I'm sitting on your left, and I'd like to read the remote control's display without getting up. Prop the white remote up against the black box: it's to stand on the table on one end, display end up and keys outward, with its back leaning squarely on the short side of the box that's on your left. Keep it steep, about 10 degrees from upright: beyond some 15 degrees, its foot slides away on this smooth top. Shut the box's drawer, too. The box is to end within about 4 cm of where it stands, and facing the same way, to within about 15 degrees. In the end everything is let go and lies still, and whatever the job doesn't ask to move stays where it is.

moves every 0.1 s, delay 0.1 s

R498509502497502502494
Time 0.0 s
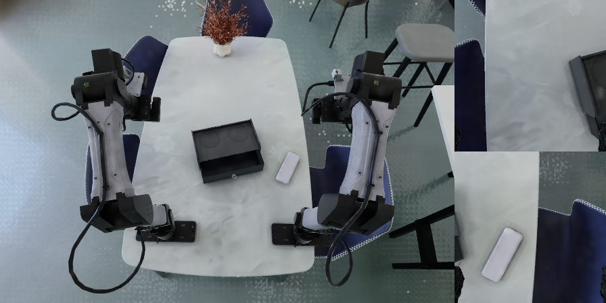C559 R575647368501590543600500498094 L439643369502588547600500495094

R496518504495504503494
R493531506491508506491
R490540509489511507494
R492533509491511506500
R492533507492512504493
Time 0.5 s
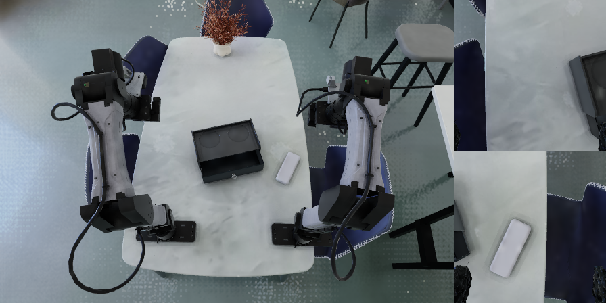C559 R572657368497594533599506492084 L439643369502588547600500495094

R493534506491513503493
R493534504491513503500
R493537502490514502494
R493539499489515501494
R493535498490513500500
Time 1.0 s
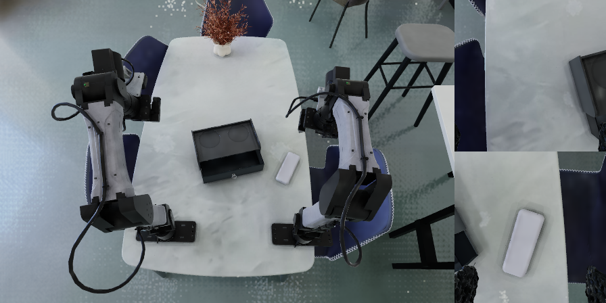C559 R568671369494598520597510478073 L439643369502588547600500495094

R493537496490514499500
R493539494490514498500
R493539492489514498500
R495536495491512497500
R497531497493511497500
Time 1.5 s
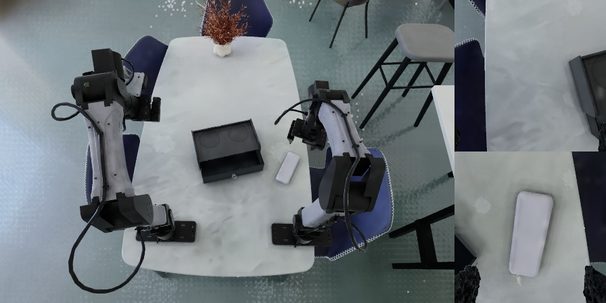C559 R563686366495600506593507463072 L439643369502588547600500495094

R498527497495509497500
R500522497495507497500
R501517497496505497500
R501515498496504497500
R501513497497503497500
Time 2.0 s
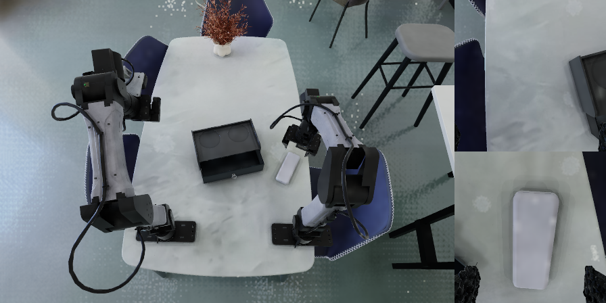C559 R561695366495600502589505455072 L439643369502588547600500495094

R501513496496503497500
R501513495496502497500
R501513495496502496500
R501513495496502496500
R502510495496502497500
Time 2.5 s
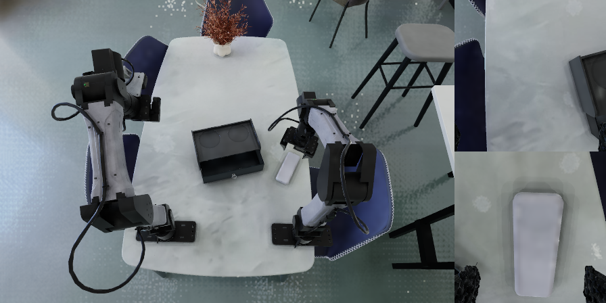C559 R560699366495600501588504453072 L439643369502588547600500495094

R503507495497501497500
R504505495497501497500
R504504494497501497500
R504504494497501497500
R504504494497501497500
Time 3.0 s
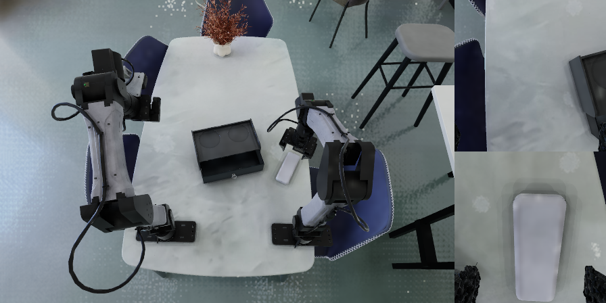C559 R560700367496600501588504452072 L439643369502588547600500495094

R504503494497501497500
R504503494497501497500
R504503494496500497500
R504503494496500497500
R504503494496500497500
R504502494497500497500
R504502494497500497500
R503502494497500497500
R503502494497500498500
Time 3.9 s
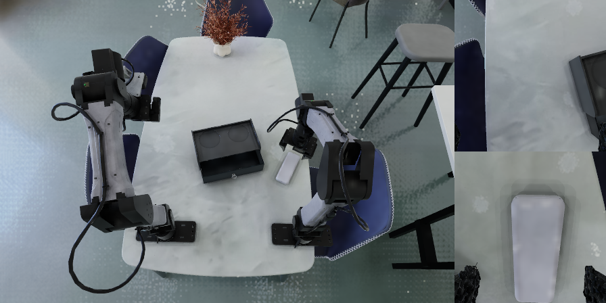C559 R561701367496600501588503452072 L439643369502588547600500495094

R502502494497500498500
R502502494497500498500
R501508494497500498500
R500514493497500498500
R500519493497500498500
R500521494498500498500
R500522497
R500523499
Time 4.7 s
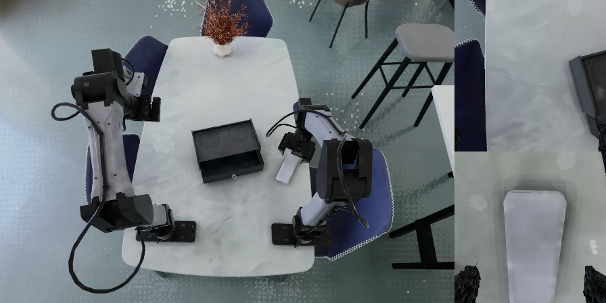C559 R560706365497600498588502452072 L439643369502588547600500495094

R501517500
R501516501
R501514501
R501513499
R501513498
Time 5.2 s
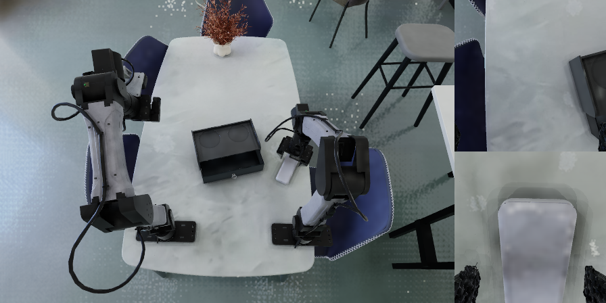C559 R560712365497600499588502452072 L439643369502588547600500495094

R502511498
R502510498
R501511497
R501511497
R501511496
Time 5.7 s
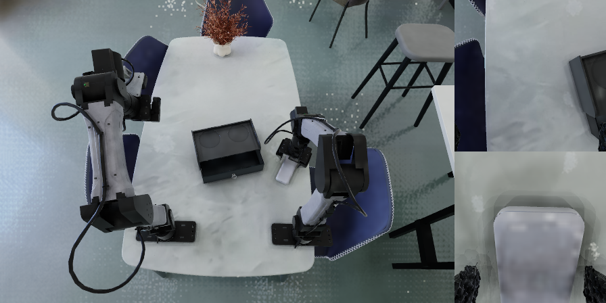C559 R560715365497600500588503452072 L439643369502588547600500495094

R501508497
R501505497
R501503497
R501503496
R501503495
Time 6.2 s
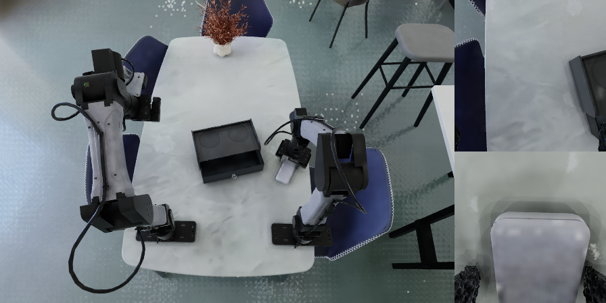C559 R560717365497600500588502453072 L439643369502588547600500495094

R501503495497500498500
R501503495497500498500
R502503495497500498500
R502503495
R502503495
R502503495
R502503495
R502503495
R502502495
R501502496
R501502496
R502502496
R501502496
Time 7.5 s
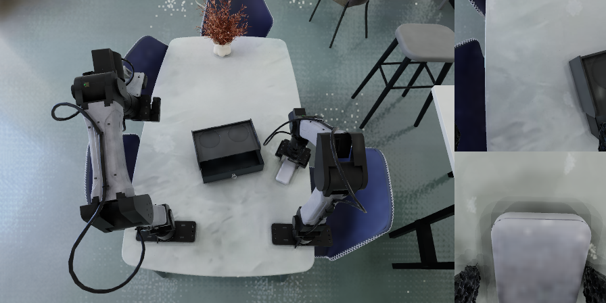C559 R560717365498600500588501453072 L439643369502588547600500495094

R501502496
R502503495498501500491
R504504494498501500491
R502504495498501501482
R501504495498500501482
R501504495498500501482
R501504495498500501482
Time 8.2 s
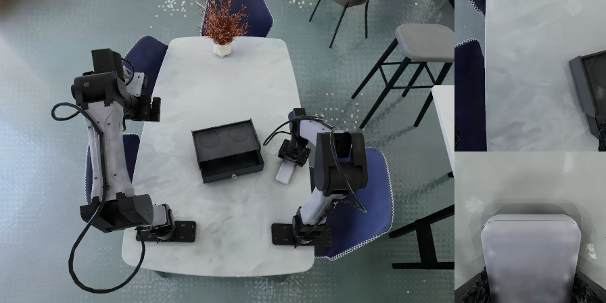C559 R560717365499600499588501453050 L439643369502588547600500495094

R501504495498500501491
R501504495498500501491
R501494495499500501491
R500485494500500502490
R496471495503500505490 L505505501499503497495
R492456495507499509490 L510509503499506495495
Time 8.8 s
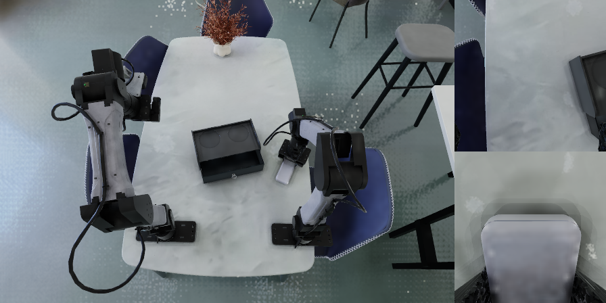C559 R560717365499600499588500452050 L439643369502588547600500495093

R490456498509498509490 L510509503499506495500
R485449503513497512490 L517512505499510491500
R481448505514496513490 L522515507499514488500
R481450506514496513490 L523515507499514488500
R475448508517494516490 L527517508500516485495
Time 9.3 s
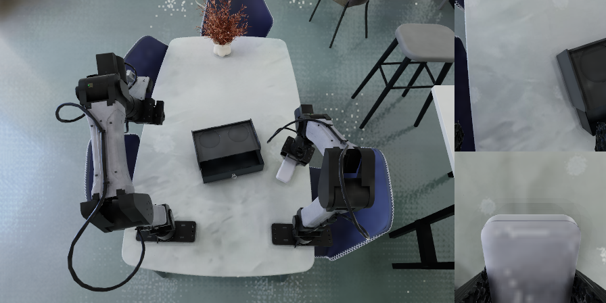C559 R558706363492599506587510453050 L443648369512589543599493488090

R469447508519493518490 L531517508501518482495
R463448509521492520490 L534519506501520478495
R459448510523491521490 L536517506502521477500
R457450510524490522490 L537513505504521475500
R454452508524489522490 L538510504505520474500
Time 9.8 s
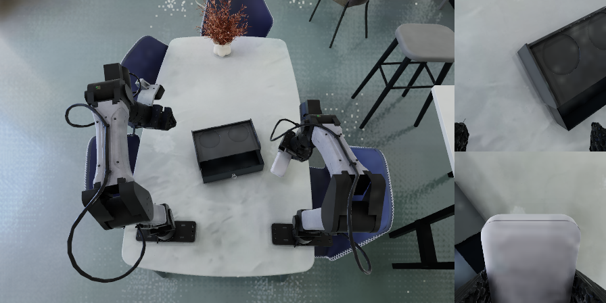C559 R549692364473593524586535462050 L453658370540585534590470469083

R454452506524488523490 L536506502507519473494
R453450506525488523490 L535503501508518472494
R455447504525488523490 L533500500509516472494
R458448502524488522490 L529497499509514473500
R465452502521489519490 L524494499508511477500
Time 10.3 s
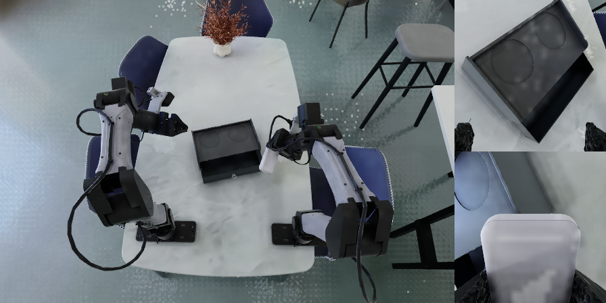C559 R536682363452580536580557480050 L464663370568568528571448453075

R470455501520490517490 L519491499508509479500
R473458500518490516490 L517491499507508481500
R475459499518490514490 L514492498506506482500
R477460499517491513490 L513493498505505484500
R479463500516492512490 L510492498504504486500
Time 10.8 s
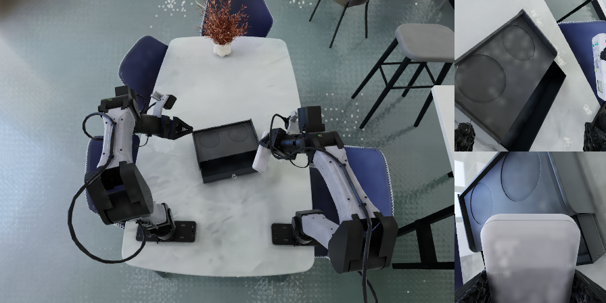C559 R531677362442571540574566489050 L468663369579555526559441445075

R482465499515492511490 L509492499504504487500
R483465499515492511490 L508492499503503487500
R482464498515492510490 L508494498502503487500
R482464498515492510490 L507494498502503488500
R484465499515493510490 L506493498502502489500
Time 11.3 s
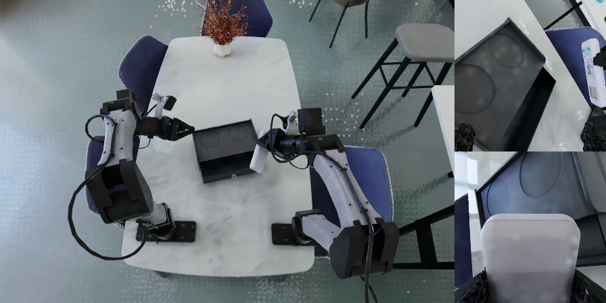C559 R528674361437566541571570495050 L470663369584548525552439441075

R486468500514494509490 L505493498502502491500
R488470500513495508490 L504493498501501492500
R489471501512495507490 L504493498501501493500
R489471501512495507490 L503494498500501493500
R489471501512495507490 L503494498500501493500
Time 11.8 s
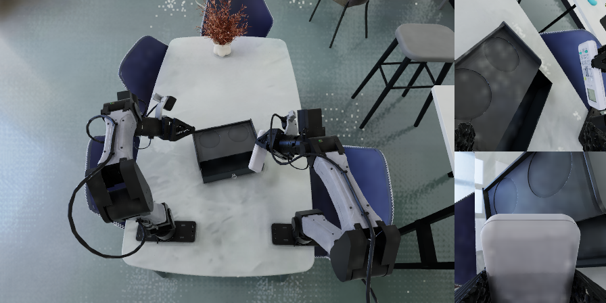C559 R527673361436565541570572497050 L470663369586545525550438440075

R489471501512495507490 L503494498500501493500
R489471501512495507490 L503494498499501493500
R489471501512495507490 L503495498499501493500
R489471501512495507490 L503495498499501493500
R490474501511495506490 L503494497499501493500
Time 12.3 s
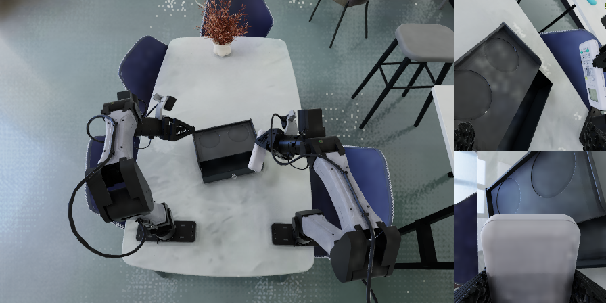C559 R526671361434562542568573500050 L470663370586545525550438439075

R493481502508497504490 L504494497499500493500
R496488502505498503490 L504494497499500493500
R498492502503499502490 L504494497499500493500
R499492502503499501490 L504493497499500493500
R499493502 L504492497499500493500
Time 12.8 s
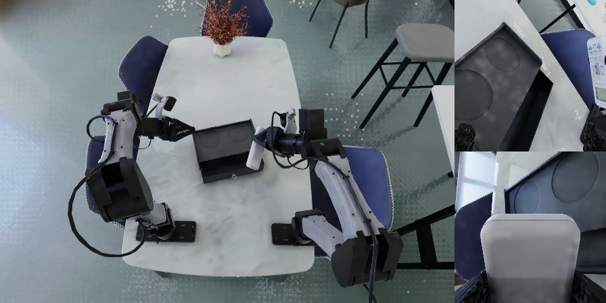C559 R524667360430557543565575506050 L470663370586544525550439439075

R500494502 L504492497498500493500
R500493503 L503493497498500494500
R500494503 L502494497498500495500
R500493503 L502495497498500495500
R500494503 L502495497498500495500
R500493503 L502495497498500495500
R500493503 L503495497498500495500
R500493503 L503495497498500495500
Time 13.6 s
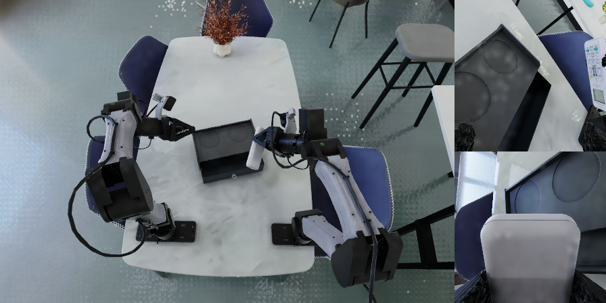C559 R524667360430557543565575506050 L471663370587543525549438438075

R500494503 L502496497498500496500
R500494503 L502496497498500496500
R500494503 L502497497498500496500
R500494503 L502497497498500496500
R500494503 L502497497498500497500
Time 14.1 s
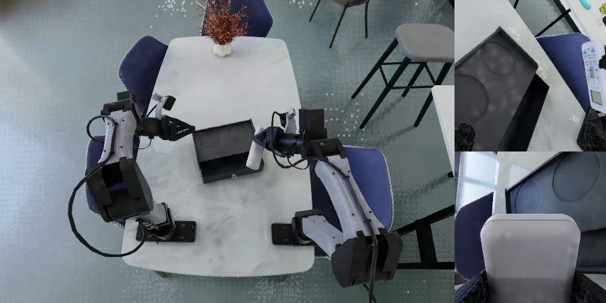C559 R524667360430557543565576506050 L471662370587541526548438438075

R500494502 L502498497498500497500
R500494502 L502498497498500497500
R500495502 L502498497498500497500
R500495502 L502498497498500497500
R500495501 L502498497498500497500
R500496501 L501498497498500497500
R500496501 L501498497498500498500
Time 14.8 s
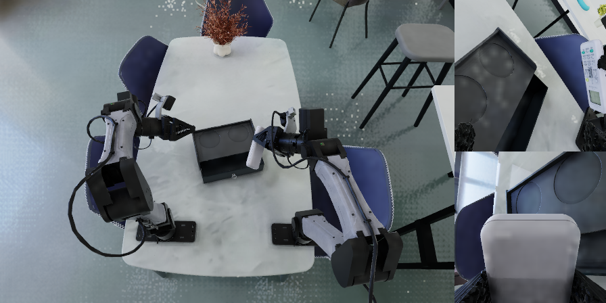C559 R524667361430557544565576507050 L471662370588540526547437438075

R500496501 L501499497
R500496501 L501500498
R500496501 L501500498
R500496501 L501500498
R500497501 L501500498
R500498501 L501500498
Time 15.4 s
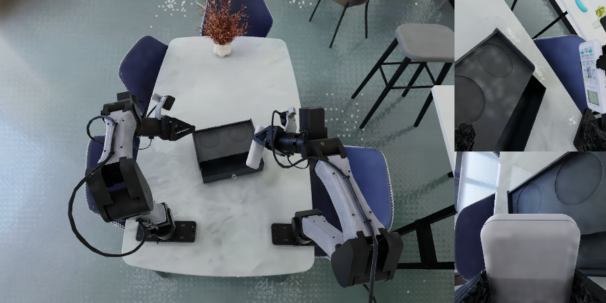C559 R524666361430556544565576507050 L471661369588540526546436438075

L500500498
L501500498
hold
hold
hold
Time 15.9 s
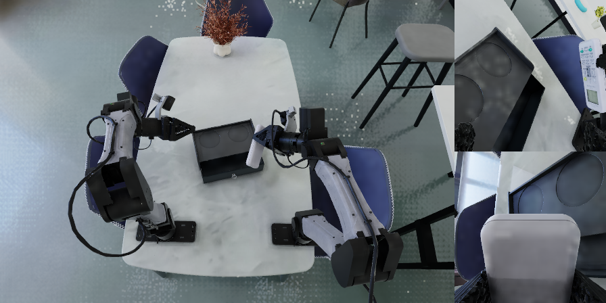C559 R524666361430556544565576508050 L471661369588540525546436439075

R497499502497500502490 L501501501503501501500
R493497505494500505490 L502501502507502502500
R487495510488500509490 L503502505514504503500
R482497513482501513490 L504501509521506505500
R479497514478501515490 L504499512528507507500
R477497514476501516490 L506496513532508508500
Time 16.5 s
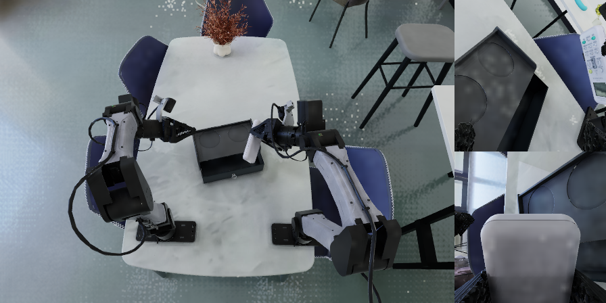C559 R521663365426554540559581501050 L471664370589539526545439435075

R477497514475500516490 L507494512534508509500
R477498514474500516490 L507491513536508509500
R477500513473500516490 L507490513536508509500
R477501512472500516490 L507489514536509509500
R477502511471500515490 L507488513536509509500
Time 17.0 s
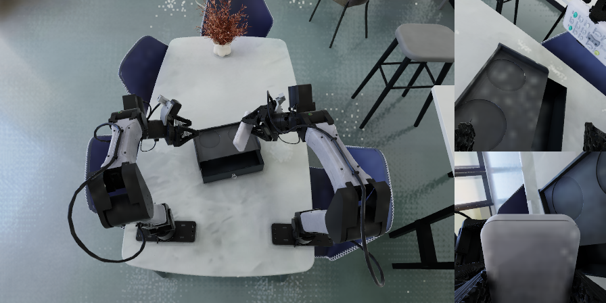C559 R513661373416548527543588479050 L474665372588537529542464417075

R477503512470499514490 L507487512536508508500
R477504512470499513490 L508487510537508508500
R478506511469498513490 L509485510537508508500
R479509510469498512490 L509483510537508508500
R479510510468498511490 L509482510537507508500
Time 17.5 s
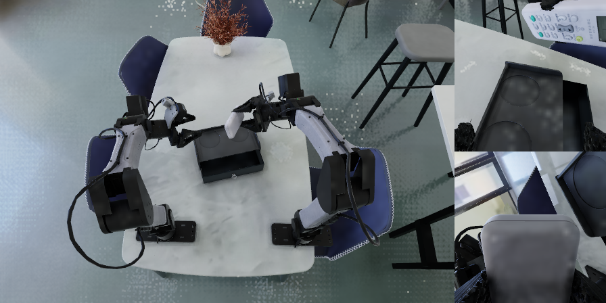C559 R505661381409539512528583451050 L477665375589532532535498406075

R480512509468498510490 L508482508537507508500
R482511507470497509490 L508481507535506507500
R486511503474498508490 L506481507530505506500
R488511501477498506490 L506482506527505506500
R490511499479498505490 L505483505525504505500
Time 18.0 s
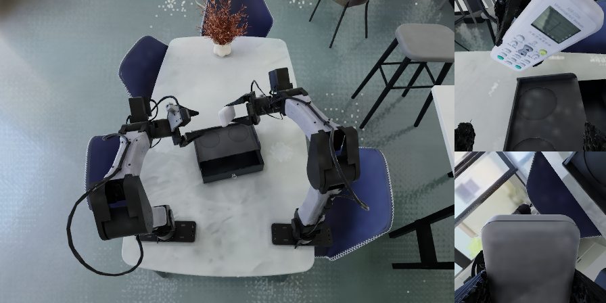C559 R499663386405531503521572434050 L479663376590527534529523407075

R490511501480497505490 L505485504523504505500
R491512501480497504490 L505485503521503505500
R494512499483498503490 L504485503518502504500
R494512497483498502490 L504486503518502504500
R494513497483498502490 L505486502518502504500
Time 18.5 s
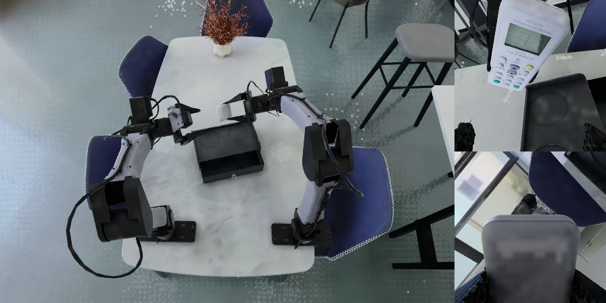C559 R497664388404526498519564425050 L480662376590525535525537410075

R493514498483498502490 L505486503517502504500
R495514497485498502490 L504487502515502503500
R496512496487498501490 L502487503513501503500
R497510495489498501490 L502489503512501502500
R498510495490499500490 L501489503511500502500
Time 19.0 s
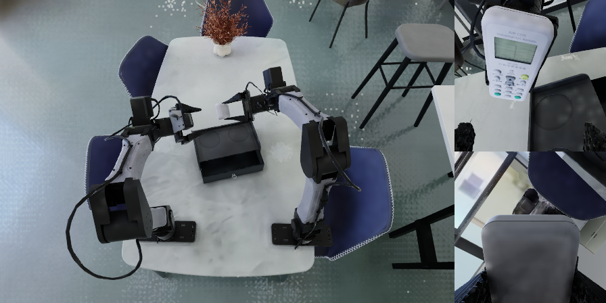C559 R496664389403524496518559422050 L481661376591523535522543413075

R498512494490499500490 L501489502510500502500
R498512494490499500490 L501489502510500502500
R498513494490499500490 L501489502509500502500
R499513494490499500490 L501489503509500502500
R499513493489499500490 L501489503509500502500
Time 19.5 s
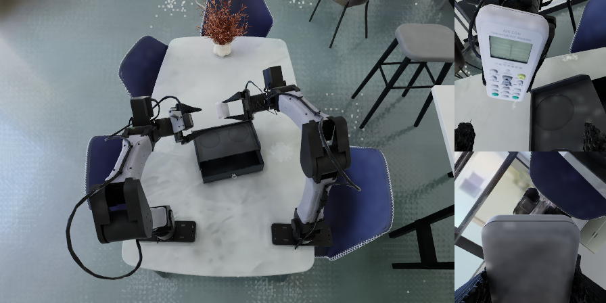C559 R496664390403524496518560422050 L481661376591523535522544413075

R499514493489498500490 L501489503509500502500
R499514493489498499490 L501489503509500502500
R499514493489499499490 L501489503509500502500
R499514493489499499490 L501490502508500502500
R499514493489499499490 L501492502507500502500
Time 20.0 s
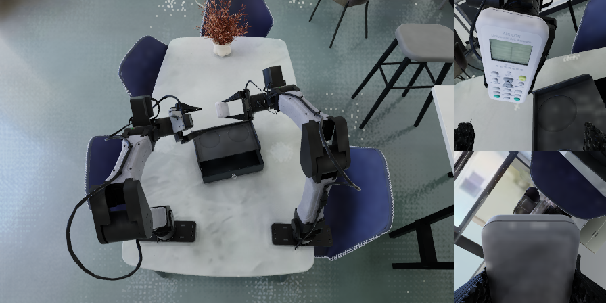C559 R495664390403523496518560422050 L481660376591522535522547415075

R499515493489499499490 L500495502504499502500
R499515493489499499490 L500497502503499501500
R499514493489499499490 L500498502
R499515493489499499490 L500498502
R499515493489499499490
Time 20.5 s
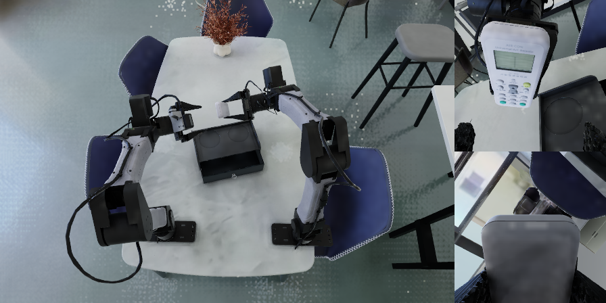C559 R495664390403523496518560422050 L481658377591521536521552417075

R499514493489499499490
R499515493489499499490
R499515493489499499490 L507501505501500501510
R499514493489499499490 L515501509503501501509
R499515493489499499490 L520502514503501500510
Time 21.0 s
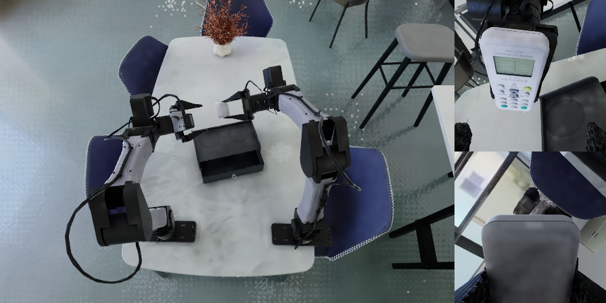C559 R495664390403523496518560422050 L484657376592520534518555418083

R499515493489499499490 L519505519502499500505
R499515493489499499490 L511507520499496500500
R499514493489499499490 L508508519498495500500
R499514493489499499490 L507508518498495501500
R499514493490499499490 L505510516497495501500
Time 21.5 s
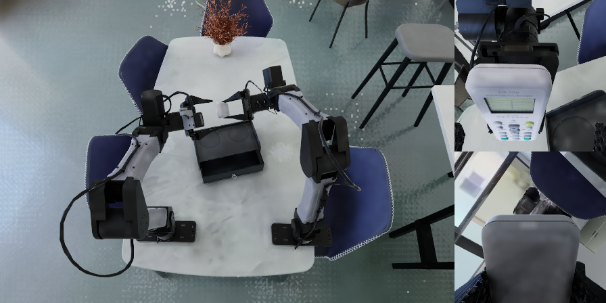C559 R495664390403523496518560422050 L491656378593517531516559421088

R500514493490499499490 L505511516496495501500
R500514493490499499490 L504510516496494501500
R500514493490499499490 L506511516496495501500
R500514493489499499490 L506511516496495501500
R500514493489499499490 L505511516496495500500
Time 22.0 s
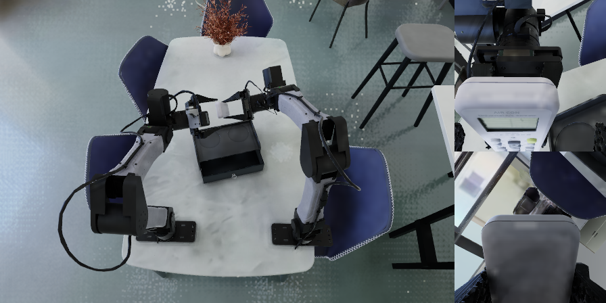C559 R495664390403523495518559422050 L495657380593517531515559421088

R500512494491499499490 L505510515496494500500
R500510494492499500490 L503509515496494501500
R500509494493499500490 L501510513496495501500
R500509494493499500490 L498510513496495501500
R500509495493499499490 L497509512496495501500
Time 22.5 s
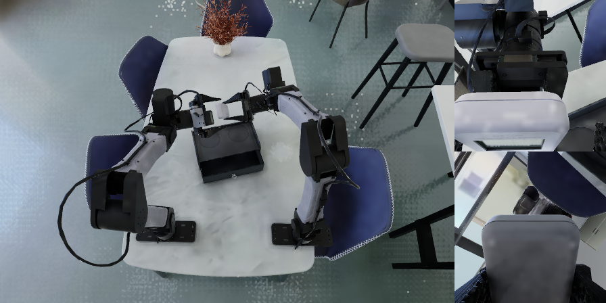C559 R495665389403523494518557420050 L497657381593517531515559421088

R500509495493500499490 L498508512496495501500
R500509495493500499490 L498508512497495501500
R500508495494499499490 L498508512497495501500
R500508495494499499490 L498508511496495500500
R500508495494499499490 L498508511496495500500
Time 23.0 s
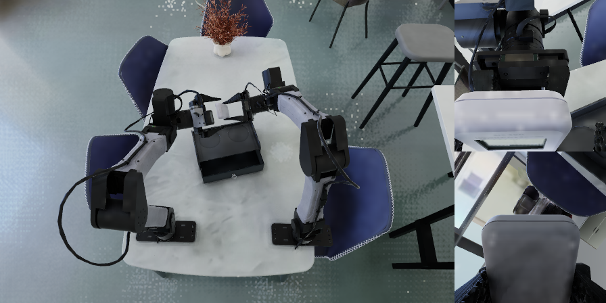C559 R495665389403523494518556419050 L497657381593517532516559421088

R500507496495500500490 L498509511496495501500
R499507496496499500490 L498510510496496501500
R499507496496499500490 L498510510496496501500
R499507496496499500490 L497510510496496501500
R500507496496500500490 L497510510496496501500
R500507497496500500490 L498510510496496501500
R500507496496499500490 L498510510496496501500
R500507496496499500490 L497510510496496501500
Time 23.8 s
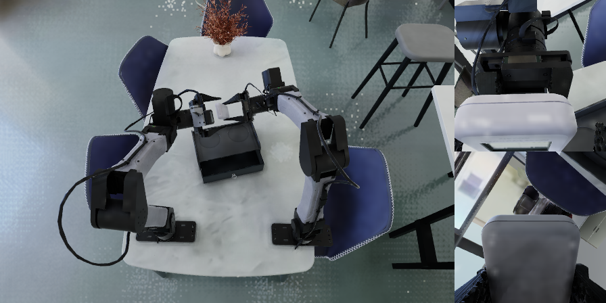C559 R495665389403523494519555419050 L497657381593517532516559421088

R500507496495500500490 L497510510496496501500
R500507496495500500490 L497510510496496501500
R500507496496499500490 L497512511495496501491
R500507496496499500490 L496514511494496501491
R500507496496499500490 L496513510494496501486
R500507496496499500490 L496511508494496500491
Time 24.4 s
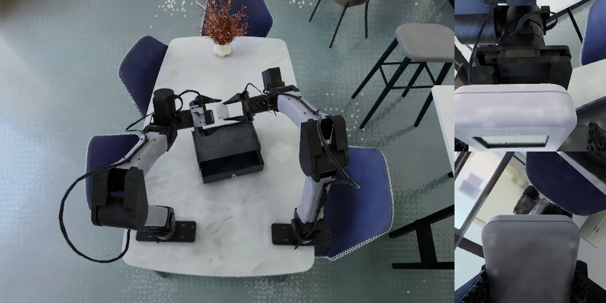C559 R495665389403523494518555419050 L497659382593518532516558420078

R500507496496499500490 L497509508495496500489
R500507496496499500490 L497509507495496501494
R500507496496499500490 L497509507496496501500
R500507496496500499490 L497508507496496501500
R500507496496500499490 L497508507496496501500
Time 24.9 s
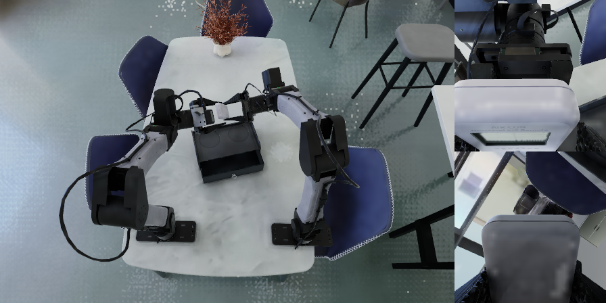C559 R495666389403523493518555418050 L497659382593518532517557419065

R500506496497500499490 L497508507496497501500
R500505497 L497508506496497501500
R501504497 L497508506496497500500
R501504497 L497508506496497500500
R501504498 L497508506496497501500
R501504498 L497508506496497501500
R501504498 L498508506496497501491
R501504498 L498508506496497501491
R501504498 L497508506496497501482
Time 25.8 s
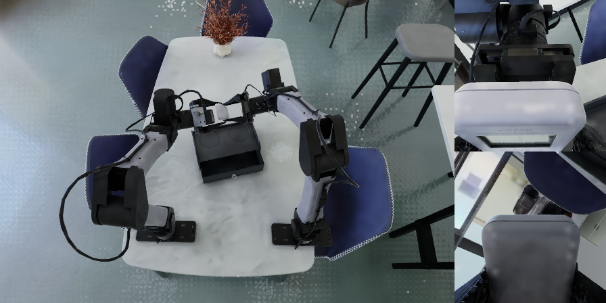C559 R495666388403523493519554418050 L497659383593518532517557419059

R500504498 L497508506496497501482
R500502499 L498508505496498500482
R501502500 L498508504496498500491
R501502500 L498508505496498500491
R500502499 L498508505496498500491
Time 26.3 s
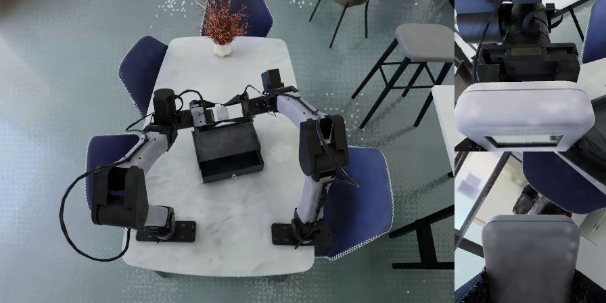C559 R495667388403523493519553417050 L497659383593518533517557420050

R500502499 L498508504496498500490
R500502499 L498508504496498500490
R501502500 L498508504496498500490
R501502499 L498508504496498500490
L498508504496498500490
L498508504496498500490
L498507504496498500490
L498506504497498501490
L498505504498498501490
L498504504498498501490
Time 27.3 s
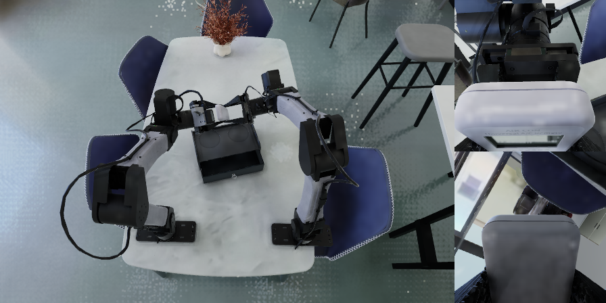C559 R495668388403524493519552417050 L497660383593519532517555419050

L498504503498498501490
L498504503498498501490
L498504503498498501490
L498504503498498501490
R499498500 L498504504498497501490
L498504504498497501490
L498504503498498501490
L498503503
L498503503
R500498500500500500527 L498503503498498501490
R500498500500500501527 L498503503498498501490
R500498500500500500517 L498502503
L498499501
L498498500
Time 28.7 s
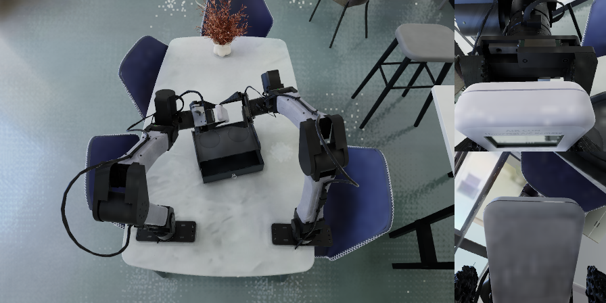C559 R495667388403523492519552417075 L497662384592520533518553417050

L499498500
R511497502501500499505 L489499500500498501490
R521493502501500498505 L479500500499498502490
R518497494505499493506 L468503501496496505490
R514506487507498489500 L464503500494496508490
R503518477508496484506 L463499493493497509490
